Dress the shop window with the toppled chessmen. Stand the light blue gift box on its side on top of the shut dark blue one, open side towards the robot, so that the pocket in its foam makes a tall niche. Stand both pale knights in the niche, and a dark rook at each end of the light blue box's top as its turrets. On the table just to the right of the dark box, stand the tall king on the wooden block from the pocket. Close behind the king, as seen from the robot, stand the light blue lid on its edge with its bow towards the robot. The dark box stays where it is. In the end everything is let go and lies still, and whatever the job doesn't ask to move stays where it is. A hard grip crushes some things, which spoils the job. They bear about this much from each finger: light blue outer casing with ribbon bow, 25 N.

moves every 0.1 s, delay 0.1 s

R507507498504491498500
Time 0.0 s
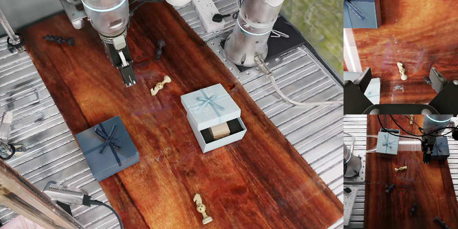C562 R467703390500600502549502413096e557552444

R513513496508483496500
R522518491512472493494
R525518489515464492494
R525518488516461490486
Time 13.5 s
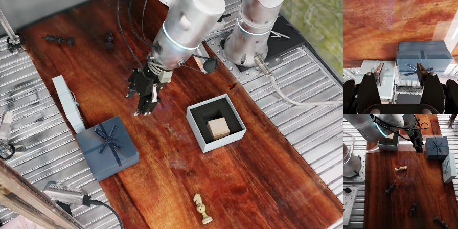C562 R478718370459590485453493588059e550554450

R561517484506458498500
R561507487505457498506
R560501489506457497500
R557490490505460496500
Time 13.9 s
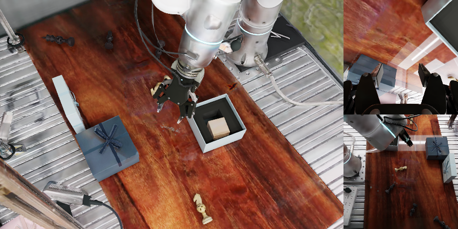C562 R505724365477594473409490541065e543556451

R558484492505461494500
R561486492505466494500
R563489488504470495500
R554508494504479495500
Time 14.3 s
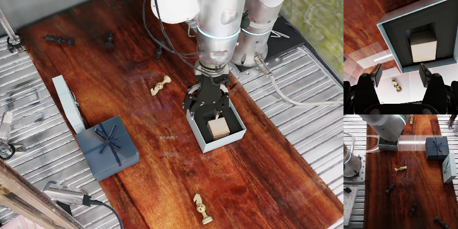C562 R533720362501597474401498488067e544555443

R539526502504488496500
R521535505502494498500
R512535502
R502526501500501500500
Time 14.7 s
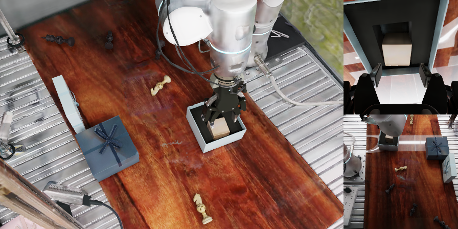C562 R545729361508597478404502471067e537559436

R496517498499500501500
R495507497
R499502498
hold
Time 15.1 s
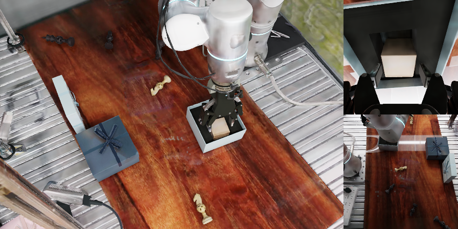C562 R544735361508597477404501472067e529562437

hold
hold
hold
hold
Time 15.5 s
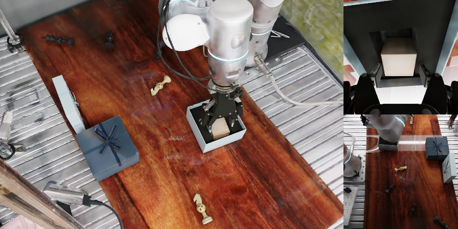C562 R544734361508597477404501472067e529562437

hold
R499500500
R498500499
R498500499
R499501499
R500502500
R499503500
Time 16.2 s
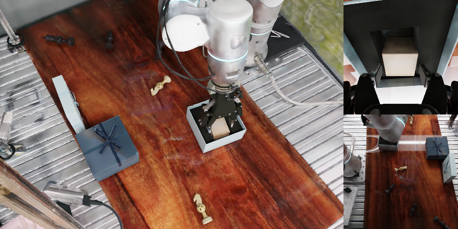C562 R544735361508597477404501472067e529562436

R499503500
R499503500
R500503500
R500500500
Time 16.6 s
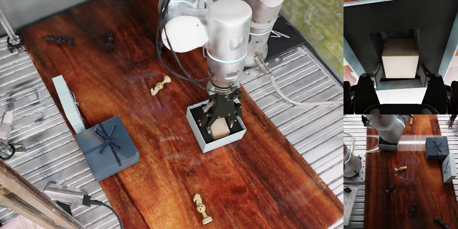C562 R544736361508597477404501472067e528563436

hold
R500499500
R499499501
hold
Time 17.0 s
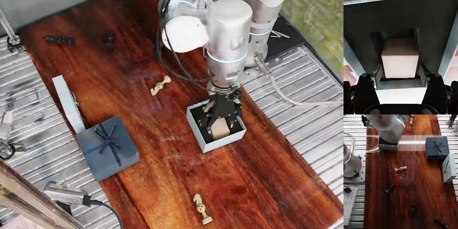C562 R544736361507597477404501472067e528563437

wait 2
R499498502500501500496
R499496502
R501497501500500500481
R502499500500500500485
R501499500500500500486
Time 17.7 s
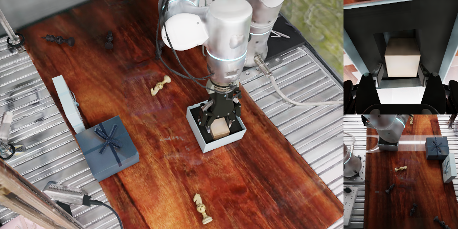C562 R543735361507597477404500473059e529562437

R499498499500500501492
R496491499500500502492
R495485498500500502492
R494476498
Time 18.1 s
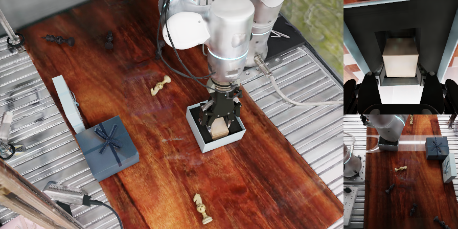C562 R542733361505597477404499473056e533560437

R493471497499500501490
R492465496
R495462496
R485460499499504500490
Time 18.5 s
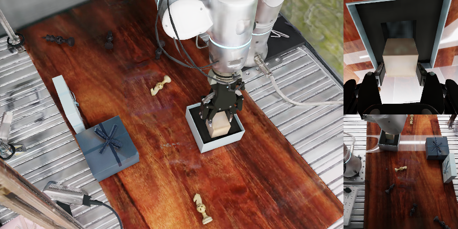C562 R542721361506597477404499473056e543556439

R472460504498508498490
R451464507499515497490
R439467508500520496490
R429472507500522497490
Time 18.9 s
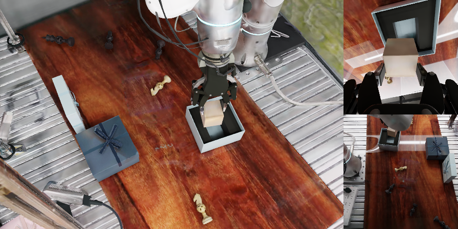C562 R532707363507597475401504488056e550553442

R426476508501525498490
R427483511502525499490e488503489
R427488512502523500490
R428497518502524500490
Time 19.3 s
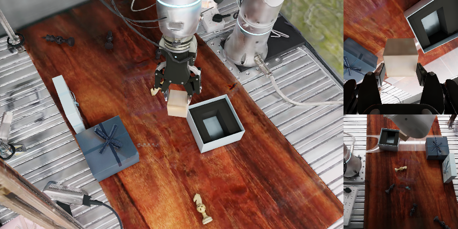C562 R505698366502597475403508523056e546555440

R428504520502524501490
R432512521502523501490
R434518521502522501490
R435528522503522502490
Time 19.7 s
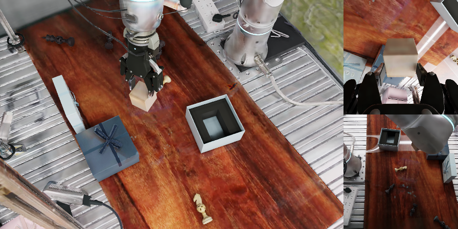C562 R479701373494597478416508554056e537558435

R437535521503521502490
R440540517503521502490
R441543515503521503490e468526470
R450543508503518503490e472526469
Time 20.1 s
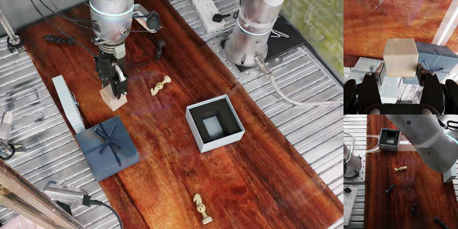C562 R454714380486598484438504578056e525566428

R461543505503516502490
R478539499502509502490
R492535496500503501490
R499524496499501500490
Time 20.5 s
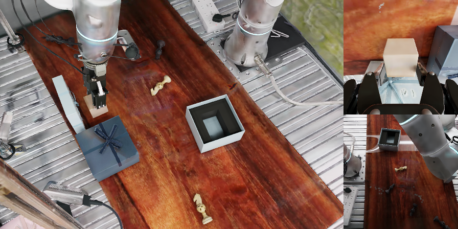C562 R440729381480597489453500588056e516574419

R498516499500501501490
R497506498
R500502497
hold
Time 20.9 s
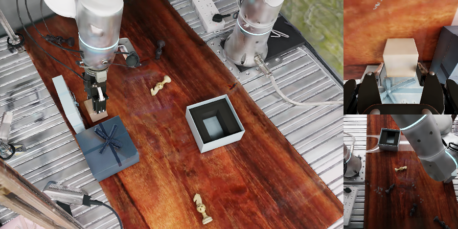C562 R439735380478597489454500589056e513576420

hold
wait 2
R500500499500500500514
R500500499500500500510
R499497499499500500510
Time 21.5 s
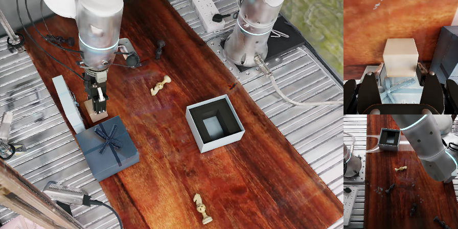C562 R439735380479597489454500589060e513576420

R498495498
R497480496499500501500
R497465494498499502500
R526464481495486501500
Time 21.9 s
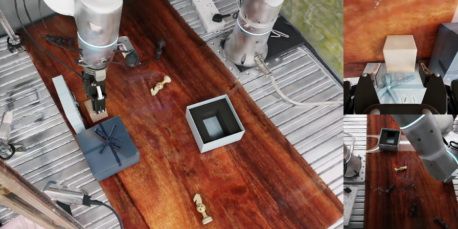C562 R439730379478597488454501589066e515574421

R557473471493476499500
R582488471492473498489
R589496472493471499489
R589499483494471497478
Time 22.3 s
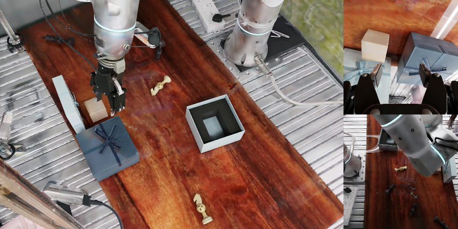C562 R457721370482595474426504567061e522566436

R583497488495470497488
R573492496495470498477
R571488499495469498487
R572480492495467498480
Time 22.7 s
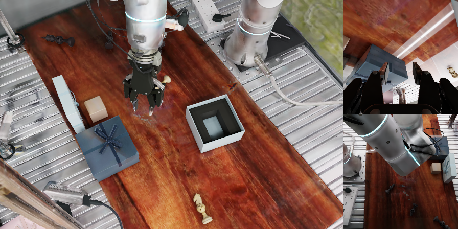C562 R486719368497593463404508526038e526563451

R572475484495466500491
R574478475494469502493
R578484473494472503500
R564505480496480501500
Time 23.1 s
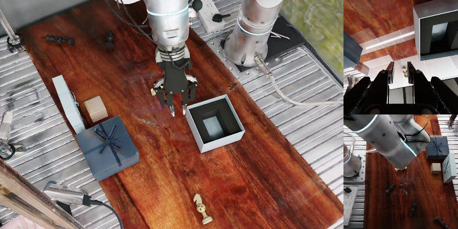C562 R513712362513590459402505480024e529562455

R542522485498489500500
R516527492500497501500e478512502
R504523495500499502500
R501512499
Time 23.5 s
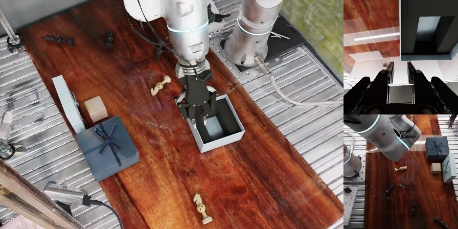C562 R525719356515590459406501466024e524565456

R503504500
R502500500
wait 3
R506507499500500498500
R510513499500500497500
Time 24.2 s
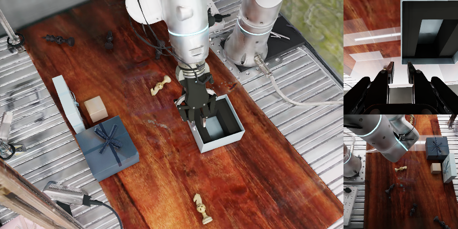C562 R525721356515590459406501466024e521567457

R508521499
R505525499
R501520499500500500500
R499514500
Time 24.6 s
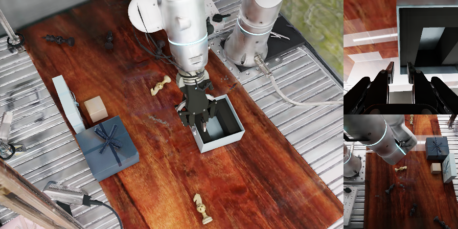C562 R526729356516590459406502466024e514572459

R498507501500499501476
R497504501500500501476
R496500500500500502477
R496498501500500502492
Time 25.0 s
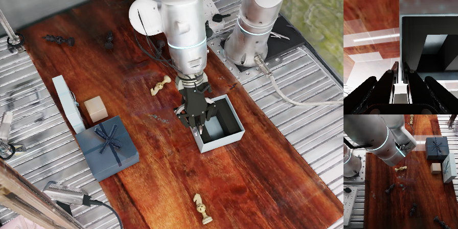C562 R525732356515590459406501466005e511575460

R496490501
R496483502500500502500
R502477499500503499500
R509475497499507495497
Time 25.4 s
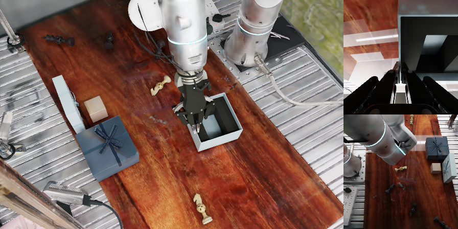C562 R524728356513590459406499467003e515572461

R512481491497516491497
R512487486495525488497
R504492486495531489497
R497489484496533489497
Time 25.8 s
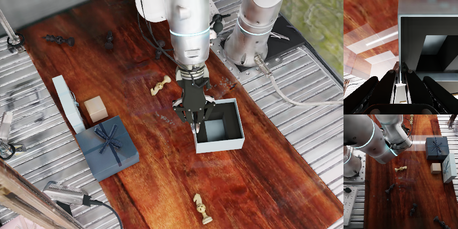C562 R522722353509587452400509497003e518572470

R490485484497534490497e496524546
R484487487498534492497
R482486489498533492497
R484485489497533491497e502506512
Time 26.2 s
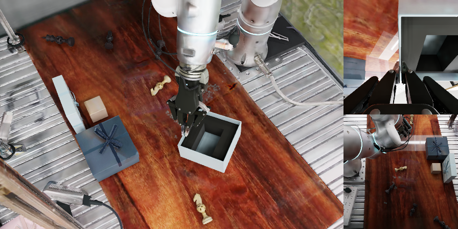C562 R514720349494586450415522548003e516581488

R484484489496533492497e503500505
R481485490497532493497
R480483490496533493497
R483482489495533493497
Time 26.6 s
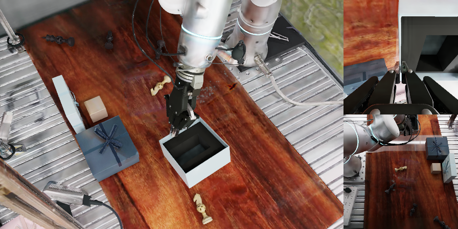C562 R504715347479586454455534583003e517582491

R486481487494532493497
R485481487493532494497e503487484
R484481487492532495497e504486482
R481482490492533496497
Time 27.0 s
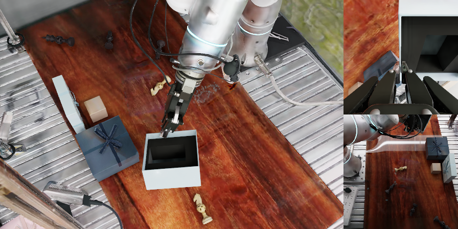C562 R497709343467585460508545589003e517580488

R481483489490533495497
R482484488489532496497
R482487489487532496497
R483488489486531497497e499492480
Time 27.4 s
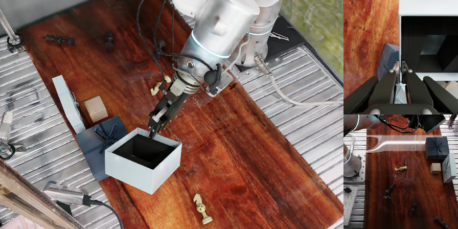C562 R489704341455583467554554564003e516577481

R483492490485531498497e498493480
R481495492484531499497
R482499493482529498497
R482502493480528498497
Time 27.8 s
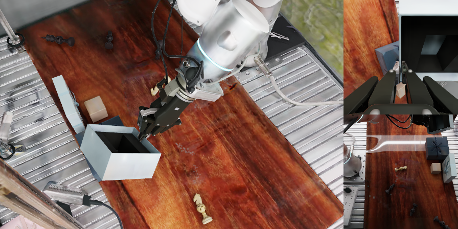C562 R482701337444578471578561516003e514576474

R483506494479528498497
R484509494478527499497e485508482
R485510493477524499497e483511482
R484512495477523500497
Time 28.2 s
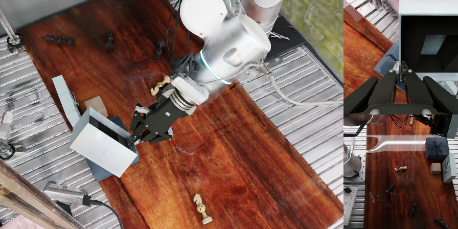C562 R476702334434570471575554461003e507580468

R482514496475523500497
R485514494474521500497
R483514496474520500497
R481512496473518501497
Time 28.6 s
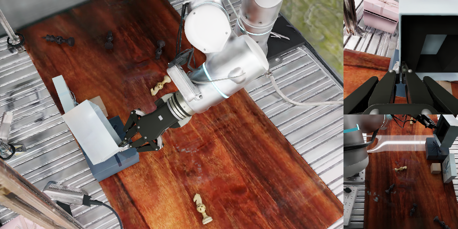C562 R468705331424557469554529421003e499588462

R484515496478514501497
R487521498484510501497e486518476
R492524498491505502497e491510475
R494526500498502502497
